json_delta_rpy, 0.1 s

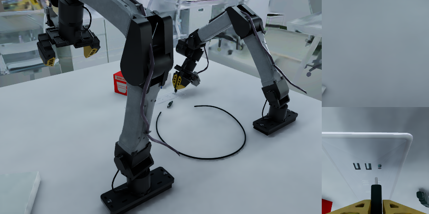R 418 -163 43, 3 57 -82, -100 0 -4, 7. L 273 354 326, 48 -1 -88, 2 -100 2, 94. Camera -492 598 589, 71 -52 -48, -59 -81 0

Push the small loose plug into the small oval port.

{"right": {"position": {"x": -0.2, "y": -0.1, "z": -2.1}, "rotation": {"roll": 0.2, "pitch": 0.1, "yaw": 0.0}, "grip": 0.00}}
